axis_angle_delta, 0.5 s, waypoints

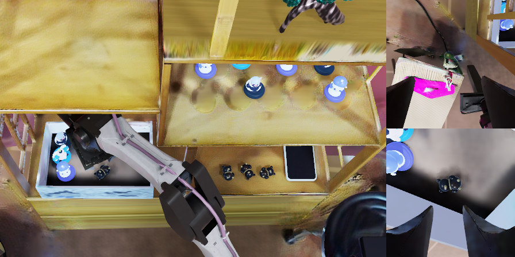R 326 103 88, 23 12 -96, 47 -88 0, 39. L 280 391 308, 45 -4 -89, -3 -100 3, 87. Camera -110 -6 1166, 43 -10 -90, -3 -100 9

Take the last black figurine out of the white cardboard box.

right position: -0.2 -0.3 -2.7; rotation: -0.71 0.70 0.01 1.2; gripper: 6.0
left position: 0.0 0.0 0.0; rotation: 0.32 -0.94 -0.13 0.1
